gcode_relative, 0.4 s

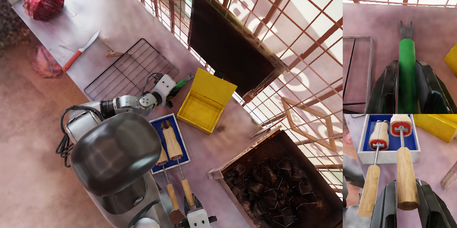R 94 -156 99, 32 81 -48, 93 -37 -1, 18. L 309 162 13, 88 3 -48, 4 -100 1, 18. Camera 89 -77 867, 16 20 -97, 78 -63 0

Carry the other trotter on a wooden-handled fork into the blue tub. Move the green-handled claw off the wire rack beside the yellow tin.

T1 G91 G1 X3.6 Y-2.1 Z-10.5 A-0.2 B-0.1 C1.3 S0.0
T2 G91 G1 X-1.0 Y-0.2 Z1.7 A0.1 B0.4 C-0.1 S34.4
